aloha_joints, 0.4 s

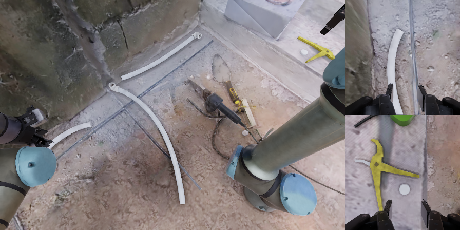R joints 37 -74 73 -90 -90 -75, 479 -758 312, 0 0 -100, -39 92 0, 48. L joints 74 -99 123 -123 -83 -123, 455 394 167, 16 7 -98, -93 -31 -18, 41. Camera 153 -3 752, 37 -13 -92, -33 -94 0
[1.291, -1.722, 2.155, -2.150, -1.454, -2.149, 0.47, 0.652, -1.286, 1.269, -1.570, -1.576, -1.307, 0.55]

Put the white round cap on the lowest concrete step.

done
